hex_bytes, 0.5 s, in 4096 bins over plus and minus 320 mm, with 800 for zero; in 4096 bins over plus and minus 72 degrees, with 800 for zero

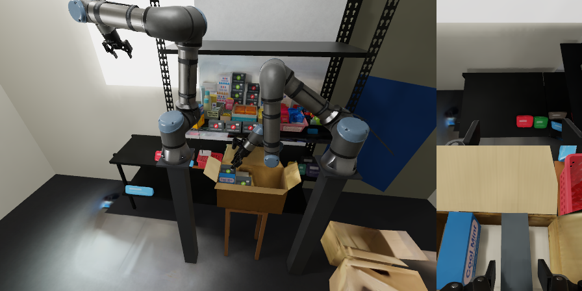R 88 808 977, -49 87 5, 10 0 100, 50. L -550 217 1243, 8 88 47, 99 -2 -13, 87. Camera 629, 0 56 83, 100 0 0

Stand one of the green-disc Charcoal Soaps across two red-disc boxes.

8047FF857800800800E36800800800800800800013
